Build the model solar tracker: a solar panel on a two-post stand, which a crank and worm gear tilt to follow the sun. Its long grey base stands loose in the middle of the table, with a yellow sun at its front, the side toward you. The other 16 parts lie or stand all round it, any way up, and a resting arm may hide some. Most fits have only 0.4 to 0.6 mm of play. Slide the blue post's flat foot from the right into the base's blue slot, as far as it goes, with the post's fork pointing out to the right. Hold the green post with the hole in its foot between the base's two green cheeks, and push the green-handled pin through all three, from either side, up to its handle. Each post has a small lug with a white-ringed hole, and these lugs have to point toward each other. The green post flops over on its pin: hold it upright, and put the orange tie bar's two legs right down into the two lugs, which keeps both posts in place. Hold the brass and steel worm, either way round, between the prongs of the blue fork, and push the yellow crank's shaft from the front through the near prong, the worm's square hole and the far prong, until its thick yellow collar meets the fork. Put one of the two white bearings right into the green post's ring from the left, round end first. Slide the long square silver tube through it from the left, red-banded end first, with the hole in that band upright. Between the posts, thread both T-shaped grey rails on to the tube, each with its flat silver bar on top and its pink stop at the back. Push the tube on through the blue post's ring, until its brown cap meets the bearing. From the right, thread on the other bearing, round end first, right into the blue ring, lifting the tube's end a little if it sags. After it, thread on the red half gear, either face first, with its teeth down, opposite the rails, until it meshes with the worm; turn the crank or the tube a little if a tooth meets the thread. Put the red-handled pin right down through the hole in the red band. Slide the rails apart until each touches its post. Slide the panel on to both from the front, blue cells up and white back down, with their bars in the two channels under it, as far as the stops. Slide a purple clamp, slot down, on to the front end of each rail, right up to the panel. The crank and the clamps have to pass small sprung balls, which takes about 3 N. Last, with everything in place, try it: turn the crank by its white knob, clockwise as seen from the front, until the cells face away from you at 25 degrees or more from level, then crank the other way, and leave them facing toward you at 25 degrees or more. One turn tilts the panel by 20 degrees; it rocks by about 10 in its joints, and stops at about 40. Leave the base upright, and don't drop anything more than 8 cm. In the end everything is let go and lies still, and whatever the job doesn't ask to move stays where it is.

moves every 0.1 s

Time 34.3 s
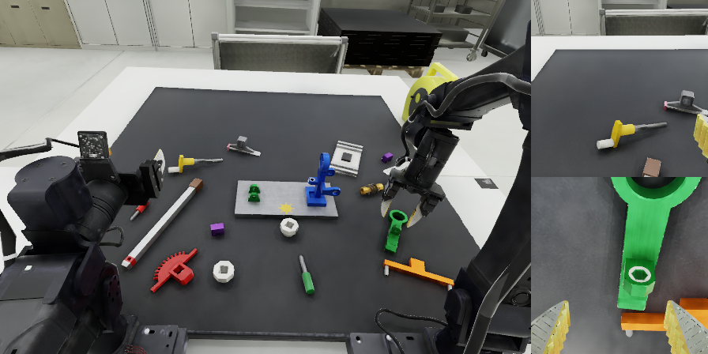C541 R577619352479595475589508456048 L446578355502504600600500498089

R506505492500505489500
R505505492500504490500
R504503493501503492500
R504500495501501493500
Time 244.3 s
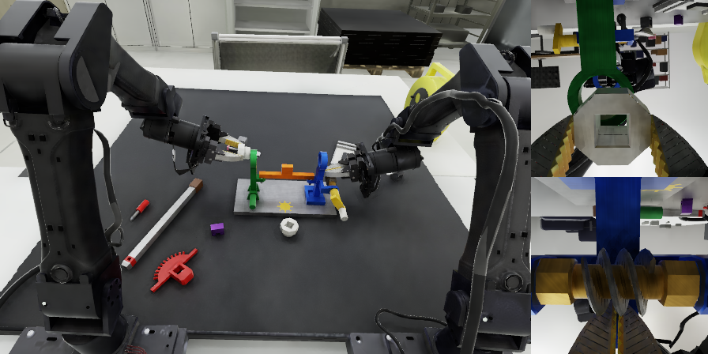C541 R540607380404528501498499400000 L492596382594533502499495600038

L501510492495500496490
L501509493495500496490
L501508493495500496490
L501507495496500497490
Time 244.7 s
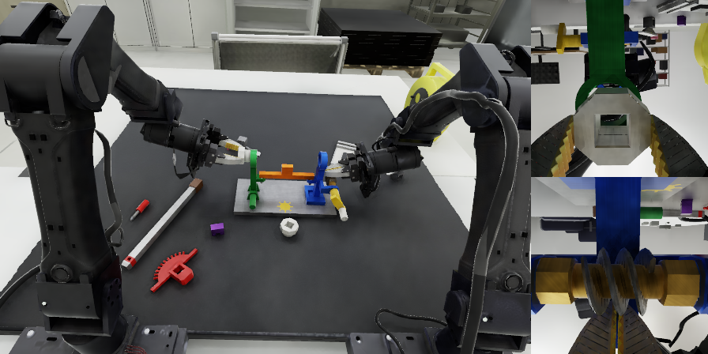C541 R540607380404529501498499400000 L492597381595532501499498600038

L501504497497500498490
L500502498
hold
hold
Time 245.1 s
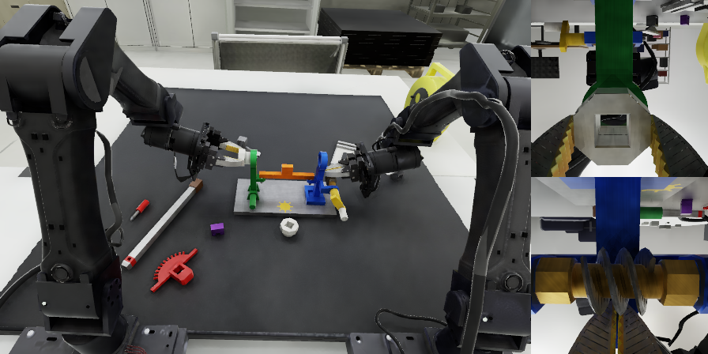C541 R540607380404529501499499400000 L492598380595530501499500600038

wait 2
L499501501500500499490
L498500502
L497500502501501498490
L498498502502501498490
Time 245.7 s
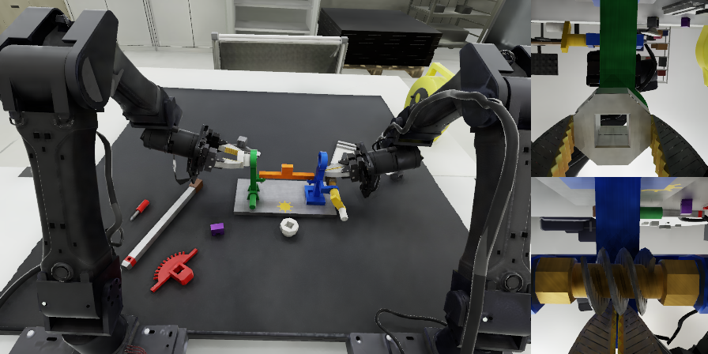C541 R540607380404529501499499400000 L492599380596529500499503600038

L498497504504501497490
L499494506504501497490
L499494506504502497490
L499494506504502497490
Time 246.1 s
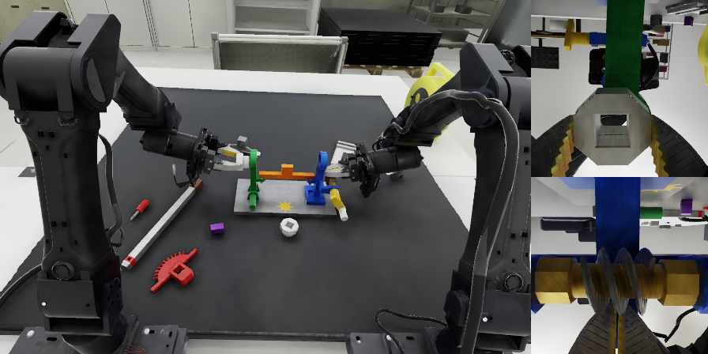C541 R540607380404529501499499400000 L491600379596526499500505600038

L499493507506501498490
L499492507506501498490
L500492506505501499490
L500494505504501499490
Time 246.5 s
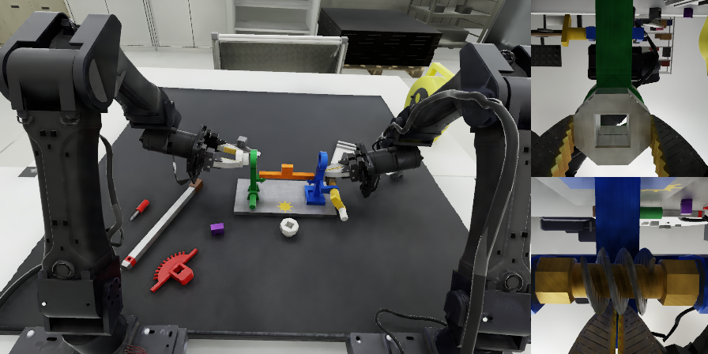C541 R540607380404529501499499400000 L491599380597525499501501600038

L500498502
hold
hold
hold
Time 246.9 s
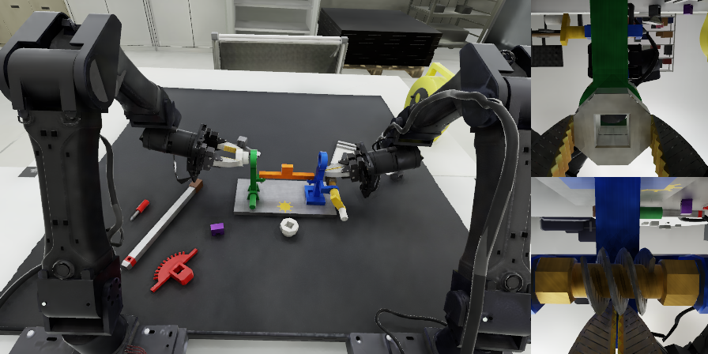C541 R540607380404529501499499400000 L491598381597524499501499600038

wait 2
L501500499
L501500498
L501500498
L501500497
L501500497
L501500497
L501500497
L501500497
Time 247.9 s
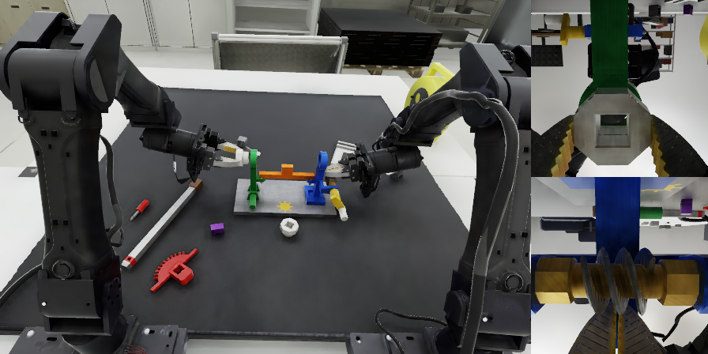C541 R540607380404529501499499400000 L491599380597524499501500600038

L501500497
L501499498
L501498499
L501498500
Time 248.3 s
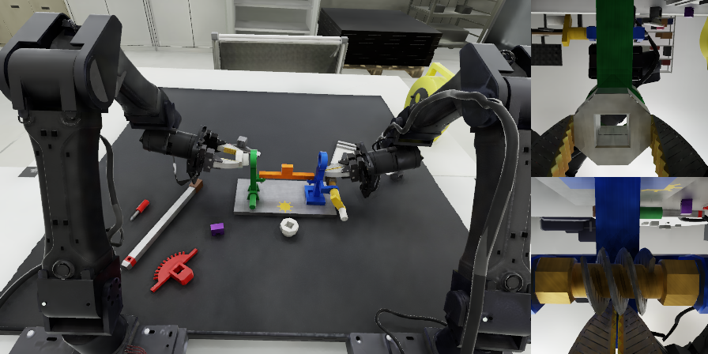C541 R540607380404529501499499400000 L491599380597524499501501600038

L501497500
L501498500
L500498500
L500497500
L500497500
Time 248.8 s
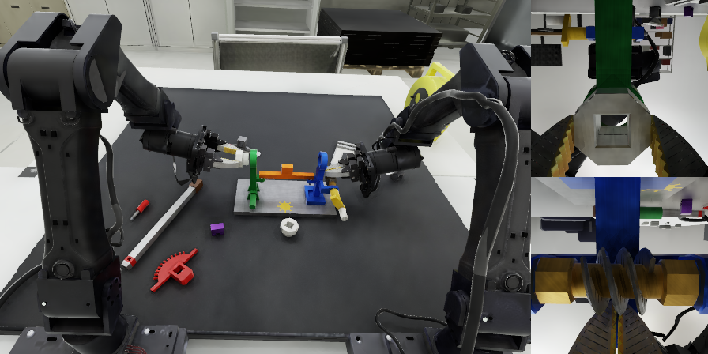C541 R540607380404529501499499400000 L491599380597524499501501600038

hold
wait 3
L501500500
L502500501
L504500500
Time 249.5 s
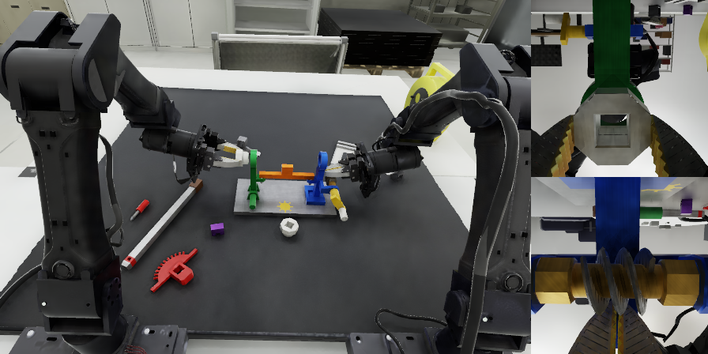C541 R540607380404529501499499400000 L491598380597524500500500600038

L505500500
L505500498
L503501498
L502501499
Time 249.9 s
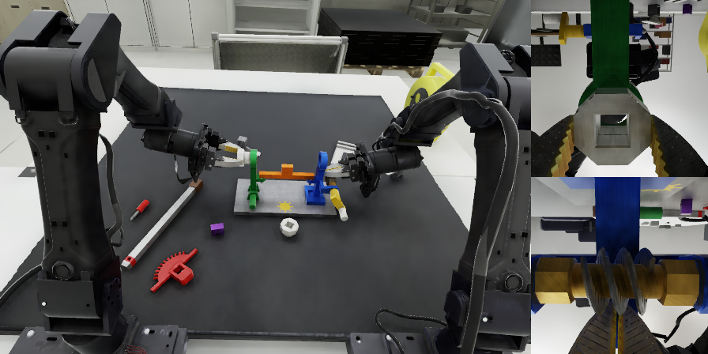C541 R540607380404529501499499400000 L492598380597524500500500600038

L502501499
L502501499
L502501499
hold
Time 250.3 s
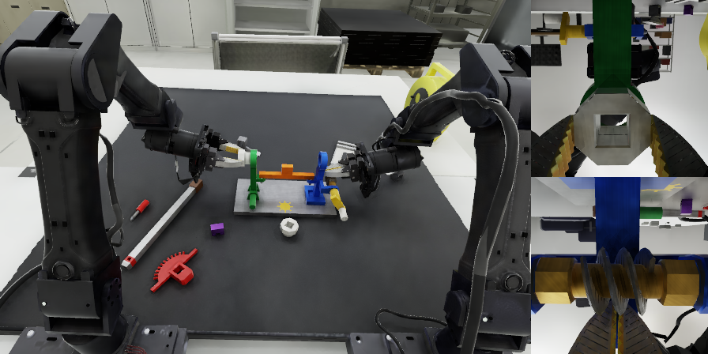C541 R540607380404529501499499400000 L492599380597524499500501600038

hold
L503500500
L506500500
L506500499
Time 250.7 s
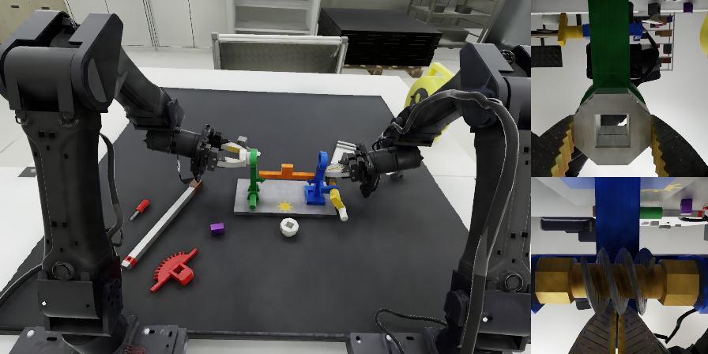C541 R540607380404529501499499400000 L493598380597524500501498600038

L506500499
L506501500
L505500500
L502501499
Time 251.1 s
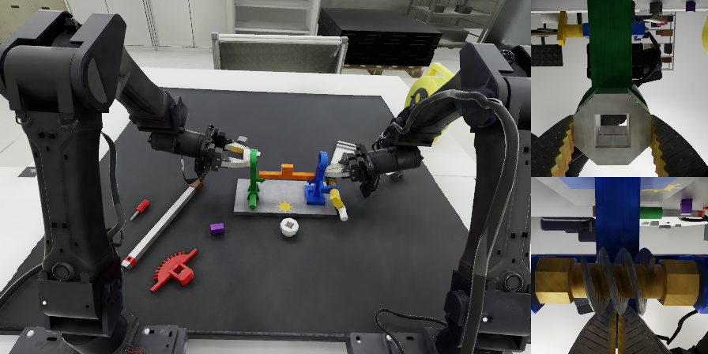C541 R540607380404529501499499400000 L495598380597524499501499600038

hold
hold
hold
L500501501500500500514
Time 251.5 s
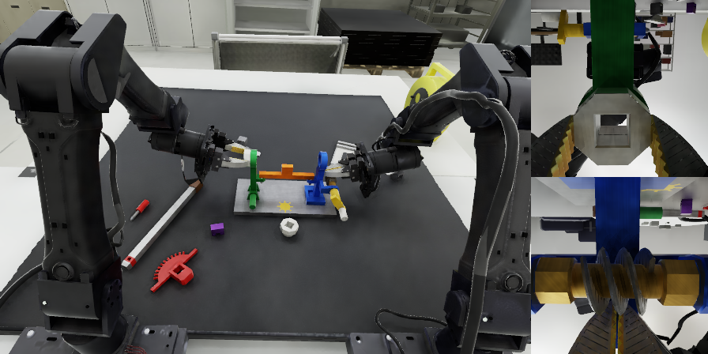C541 R540607380404529501499499400000 L495598380597524499501500600038

L500500500500500500513
L500500500500500500511
hold
L491499500
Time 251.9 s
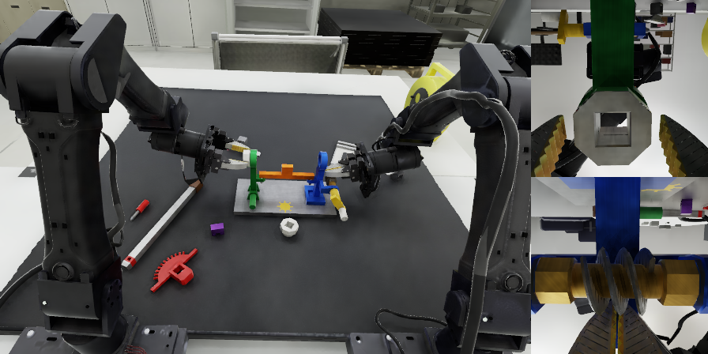C541 R540607380404529501499499400000 L495599380597524499501502600050

L484497500
L484496505505500500500
L483497509508500499500
L484499508506500499500
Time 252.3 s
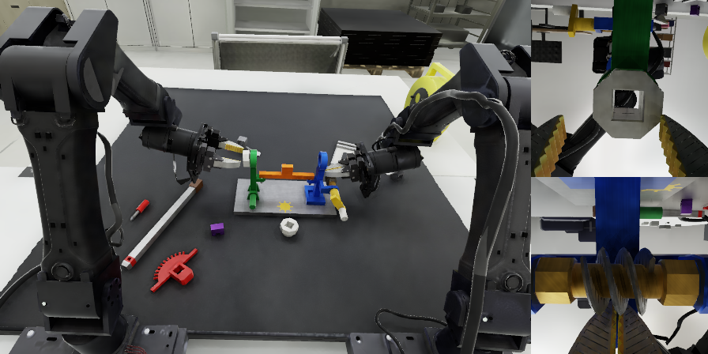C541 R540607380404529501499499400000 L491596378597524498501505600050

L485501509506500499500
L486504509506500499500
L488505508505500500500
L488505508504500500500
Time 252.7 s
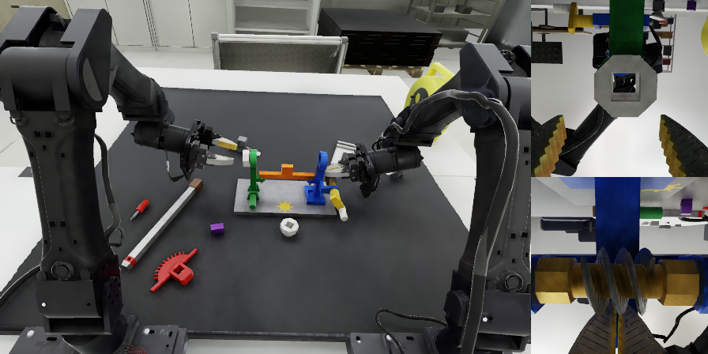C541 R540607380404529501499499400000 L488594378597524499501502600050

L487505507503500500500
L488507507
L491509507503500500500
L494509507
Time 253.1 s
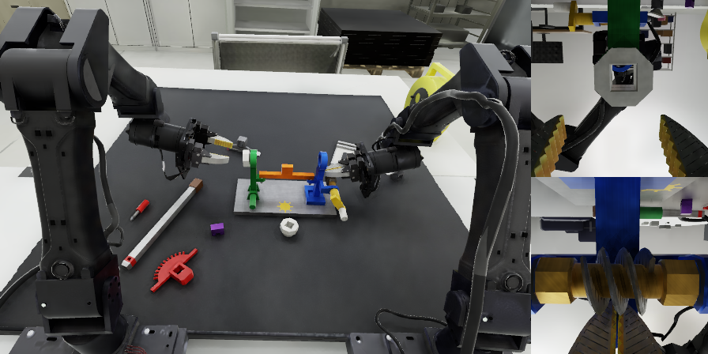C541 R540607380404529501499499400000 L486594379597524499501501600050

L495508507
L495508506
L495508506
L496507504
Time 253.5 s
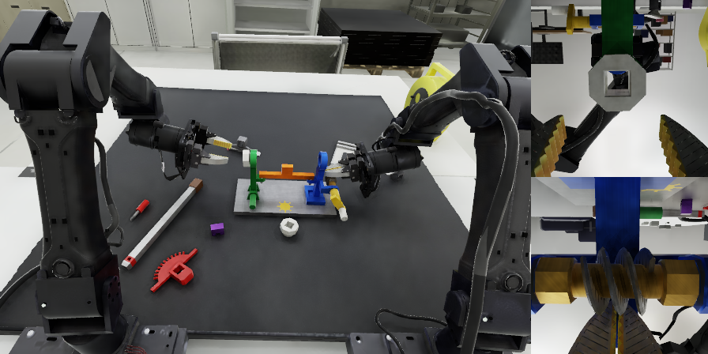C541 R540607380404529501499499400000 L485595379597524499501500600050

L498504503
L499502501
L500501500
hold
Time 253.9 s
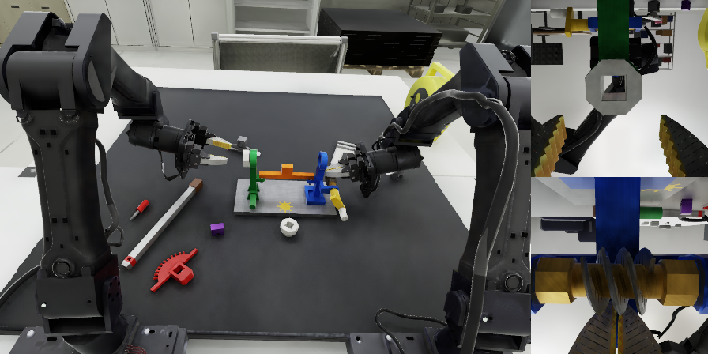C541 R540607380404529501499499400000 L485596380597524499501500600050

hold
L498503501503502503500
L497506501507504505500
L498510502513507508500
L499514501517509511500
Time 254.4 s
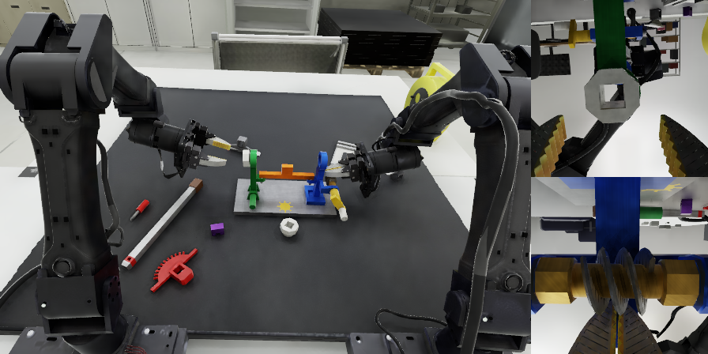C541 R540607380404529501499499400000 L484597381596529497505493600050

L500516501519511513500
L502517502520512514500
L503517504520513514500
L504518503520514514500
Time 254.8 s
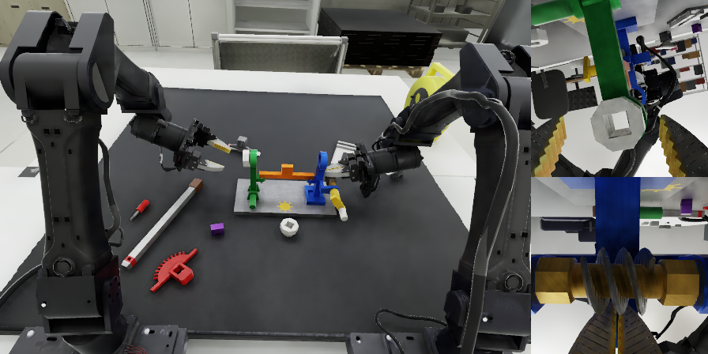C541 R540607380404529501499499400000 L483601381591540494515479597050

L504518505521515514500
L503519506521515514500
L502518507521515514500
L502518508520515514500
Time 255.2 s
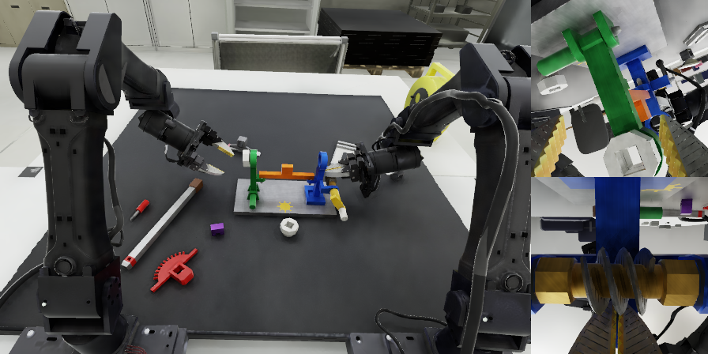C541 R540607380404529501499499400000 L483607384583555491533463587050

L502516509520515514500
L502516511520516514500
L501515512520516514500
L501515513521516514500
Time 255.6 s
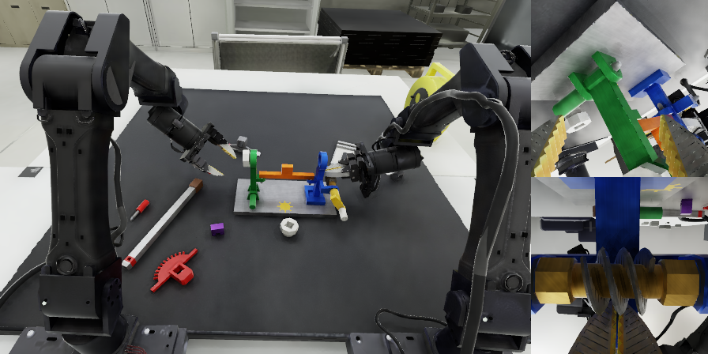C541 R540607380404529501499499400000 L483611387574567492550453573050

L501514514521516514500
L501513515520515515500
L501511516520515515500
L501511517520515515500
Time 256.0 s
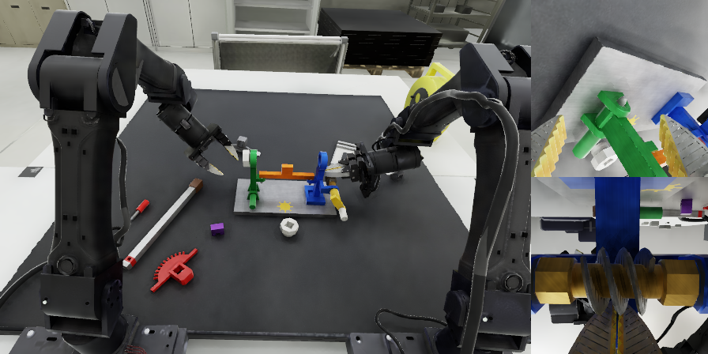C541 R540607380404529501499499400000 L483614391563577496566449555050

L500509518519516515500
L500509520519516515500
L501508521520516516500
L501507522520515516500
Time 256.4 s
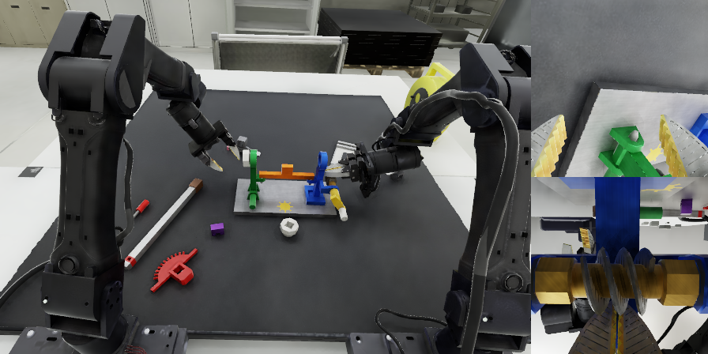C541 R540607380404529501499499400000 L483617397552586503580451535050

L501504522519515516500
L501503524519515517500
L501502525519515517500
L502500525520514517500
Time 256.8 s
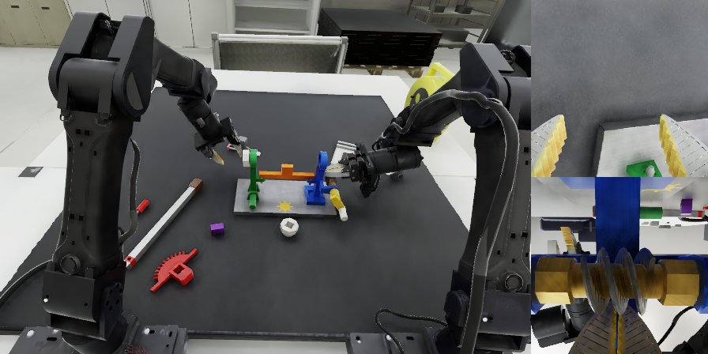C541 R540607380404529501499499400000 L483617404540591513590459514050

L502498526519514517500
L502497526519514518500
L503495528519513518500
L504495528519513519500
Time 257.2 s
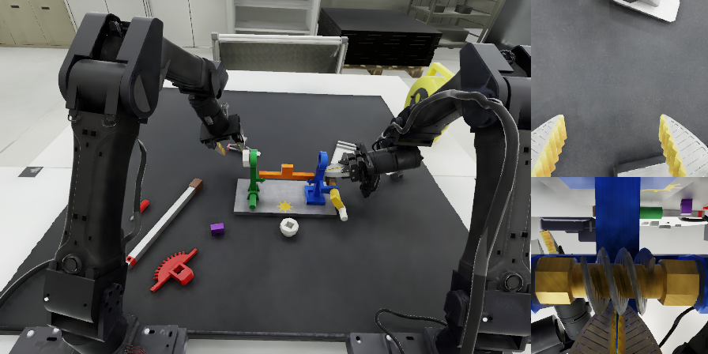C541 R540607380404529501499499400000 L484616412528592525596472496050

L504493529519512519500
L504492529519512519500
L503493521514508515500
L503494518512507514500
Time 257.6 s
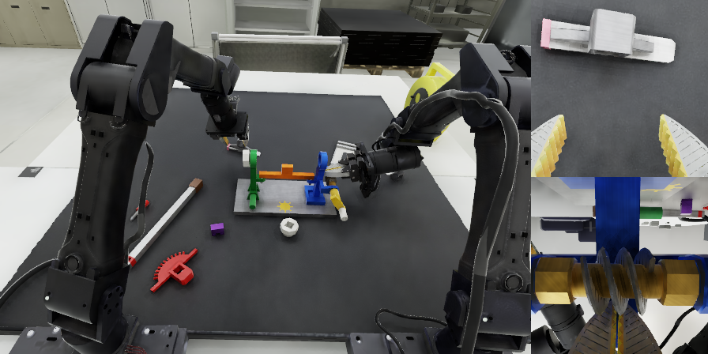C541 R540607380404529501499499400000 L485615419518591537598488482050

L504494518511506512500
L505493519511506511500
L505493516510505510500
L505495514509504508500
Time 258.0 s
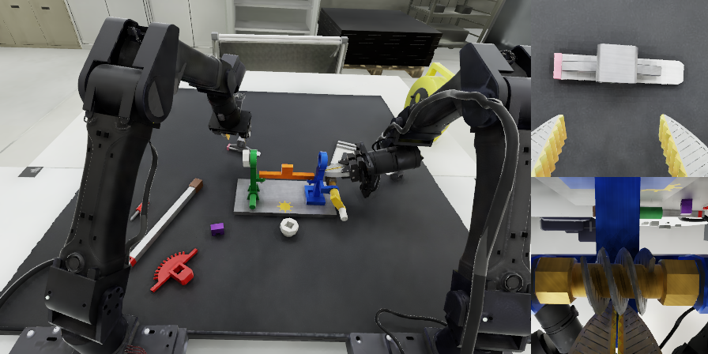C541 R540607380404529501499499400000 L486614423512589544597499477050

L505497513507504507500
L506498512507503507500
L506498512507503506500
L507497511506503505500
